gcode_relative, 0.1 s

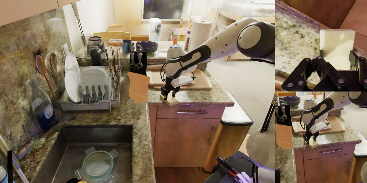R 629 -196 20, 0 -1 -100, 15 99 -1, 58. Camera 32 510 656, 67 -50 -55, -60 -80 0

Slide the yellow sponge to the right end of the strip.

G91 G1 X-4.5 Y-15.5 Z0.7 A0.0 B-0.1 C-3.5 S18.1
